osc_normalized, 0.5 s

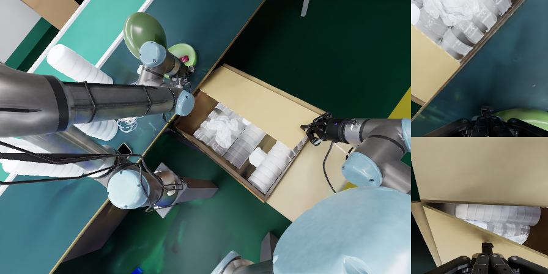R 539 -33 -41, -7 65 -75, -99 -11 -1, 0. L 468 516 17, 28 24 -93, -65 76 0, 0. Camera 263 -49 698, 3 40 -92, 60 -74 -31

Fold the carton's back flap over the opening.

[-0.049, -0.008, -0.145, -0.054, -0.003, 0.001, 1.00, 0.000, 0.000, 0.000, 0.000, 0.000, 0.000, 0.99]
